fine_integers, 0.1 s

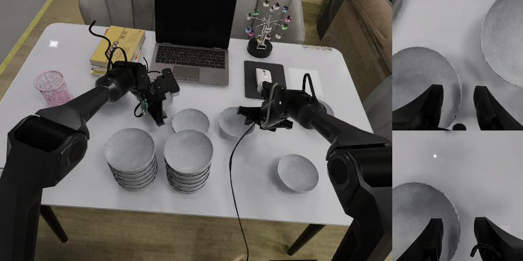R 458 -217 55, 37 10 -92, -15 -97 -17, 34. L 492 80 55, 29 -25 -92, -91 -38 -18, 34. Camera -9 1 691, 56 -5 -83, 2 -100 7
45753,-21686,5537,-29390,2711,-5483,3369,49214,7959,5539,24992,-17231,6049,3394

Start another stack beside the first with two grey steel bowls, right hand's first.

45706,-21553,5034,-29331,2763,-5381,3432,49099,7954,5001,24958,-17321,5933,3408
